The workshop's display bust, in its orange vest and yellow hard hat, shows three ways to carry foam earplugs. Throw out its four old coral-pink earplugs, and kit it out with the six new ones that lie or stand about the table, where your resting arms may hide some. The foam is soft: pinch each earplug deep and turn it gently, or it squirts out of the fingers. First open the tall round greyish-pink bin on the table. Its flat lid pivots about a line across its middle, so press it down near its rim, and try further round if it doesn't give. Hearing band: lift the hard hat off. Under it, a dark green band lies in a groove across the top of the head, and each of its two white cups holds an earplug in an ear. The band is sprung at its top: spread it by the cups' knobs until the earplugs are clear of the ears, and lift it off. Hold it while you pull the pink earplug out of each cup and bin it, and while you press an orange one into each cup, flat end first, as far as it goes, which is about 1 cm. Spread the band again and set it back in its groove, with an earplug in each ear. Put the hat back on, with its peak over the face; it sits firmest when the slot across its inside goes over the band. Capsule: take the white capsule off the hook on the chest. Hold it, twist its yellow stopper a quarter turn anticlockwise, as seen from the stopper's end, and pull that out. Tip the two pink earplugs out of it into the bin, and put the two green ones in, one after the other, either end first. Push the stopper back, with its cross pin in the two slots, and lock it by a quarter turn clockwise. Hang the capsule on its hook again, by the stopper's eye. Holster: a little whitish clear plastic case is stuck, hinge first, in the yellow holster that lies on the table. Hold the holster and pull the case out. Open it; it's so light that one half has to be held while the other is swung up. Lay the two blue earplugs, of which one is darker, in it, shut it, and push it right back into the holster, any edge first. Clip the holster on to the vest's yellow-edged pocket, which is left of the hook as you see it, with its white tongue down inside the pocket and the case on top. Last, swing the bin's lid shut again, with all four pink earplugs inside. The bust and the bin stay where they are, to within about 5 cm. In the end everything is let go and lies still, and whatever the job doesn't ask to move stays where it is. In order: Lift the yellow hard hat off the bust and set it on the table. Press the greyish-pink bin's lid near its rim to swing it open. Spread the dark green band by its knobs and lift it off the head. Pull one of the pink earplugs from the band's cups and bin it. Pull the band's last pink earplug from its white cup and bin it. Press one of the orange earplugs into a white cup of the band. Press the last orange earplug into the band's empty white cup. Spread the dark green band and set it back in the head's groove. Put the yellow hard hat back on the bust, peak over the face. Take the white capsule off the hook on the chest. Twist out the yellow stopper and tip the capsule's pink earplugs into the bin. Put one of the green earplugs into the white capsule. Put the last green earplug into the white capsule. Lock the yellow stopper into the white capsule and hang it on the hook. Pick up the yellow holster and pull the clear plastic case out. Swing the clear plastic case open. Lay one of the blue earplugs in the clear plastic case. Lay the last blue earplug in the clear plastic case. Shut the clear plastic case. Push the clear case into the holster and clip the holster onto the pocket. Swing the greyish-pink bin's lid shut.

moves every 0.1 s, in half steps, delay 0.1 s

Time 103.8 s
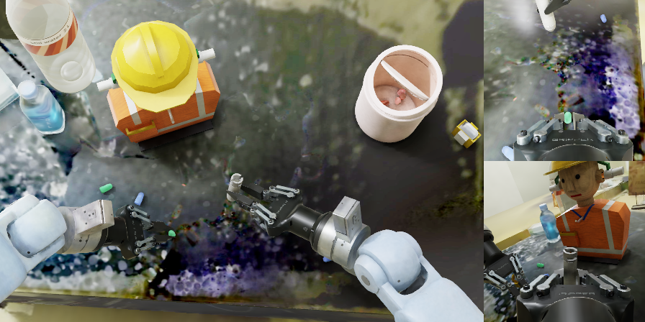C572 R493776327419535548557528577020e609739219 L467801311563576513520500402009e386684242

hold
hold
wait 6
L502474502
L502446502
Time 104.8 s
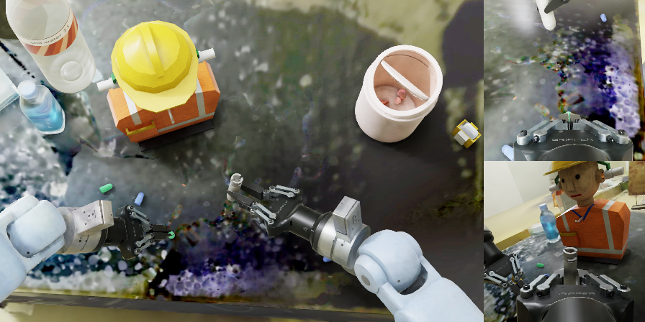C572 R493776327419535548557528577020e609739219 L467801311563577513520500402003e385683241

L519424513498486504500
L537420521495474508500
L560414523493468508500e491488487
L564414527493462510500e500498500
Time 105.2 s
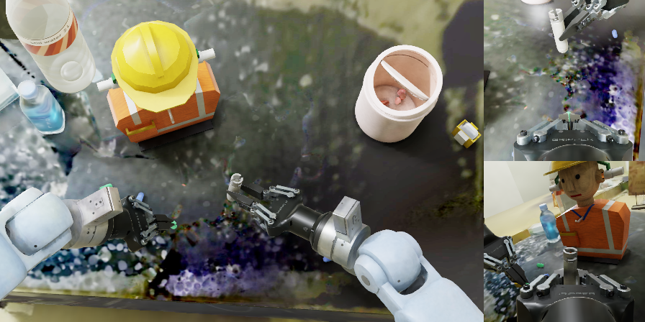C572 R493776327419535548557528577020e609739219 L470788314556580519534497406003e383678239

L570414527493462510500
L570416523493464510500
L568412527495464510500
L566416525493464512500e553402594
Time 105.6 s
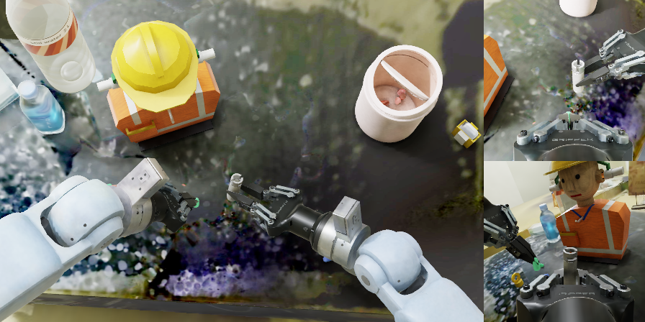C572 R493776327419535548557528577020e609739219 L482772321542586529563495422003e386677244

L558418530493464517500e569400600
L554418534495462518500e577422590
L548452530495470512500
L540484531497480508500
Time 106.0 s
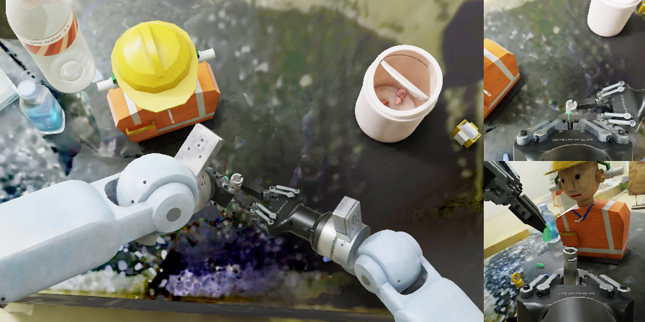C572 R493776327419535548557528577020e609739219 L494758326525591532582498443003e399662262

L518524525500490504500e547478538
L513540519e534482527
L495532510
L498510502
